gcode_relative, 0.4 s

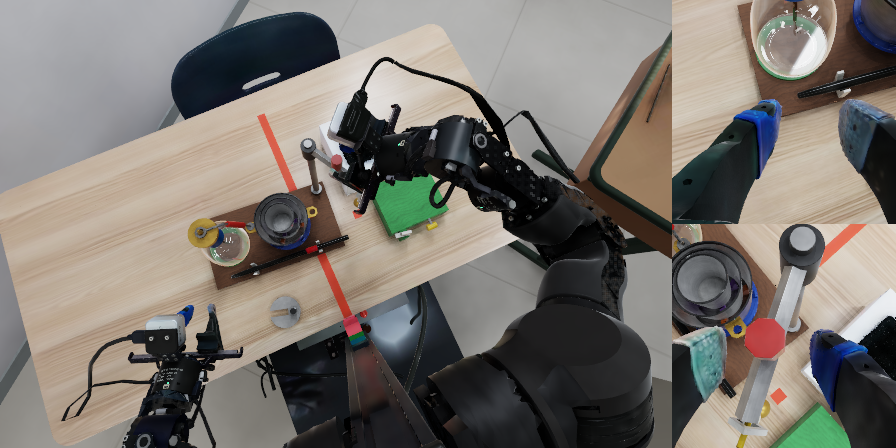R 325 -87 278, 48 51 -71, 73 -69 0, 39. L 210 221 190, 73 -28 -62, -36 -93 0, 31. Camera 144 1 770, 18 -8 -98, -41 -91 0

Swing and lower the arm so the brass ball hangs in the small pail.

T1 G91 G1 X2.3 Y3.1 Z-5.1 A0.1 B0.0 C-0.1 S35.1
T2 G91 G1 X0.0 Y0.0 Z0.0 A0.0 B0.0 C0.0 S32.1
